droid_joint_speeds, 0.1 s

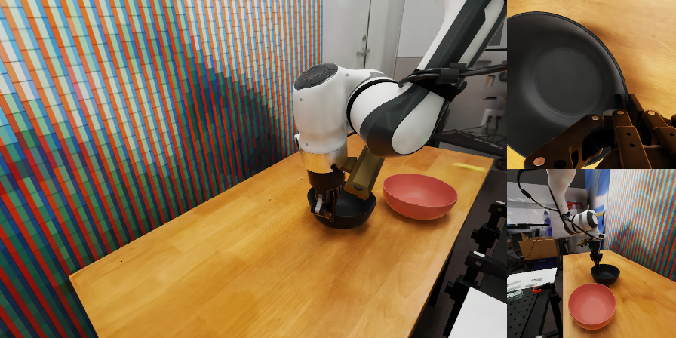R joints 17 28 13 -123 -34 141 42, 482 230 58, 5 -26 -97, -26 93 -26, 10. Camera 177 685 454, 71 -55 -44, -64 -76 -8

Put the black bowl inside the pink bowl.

[-0.01, 0.00, 0.01, -0.01, 0.01, -0.01, 0.00, 1.00]
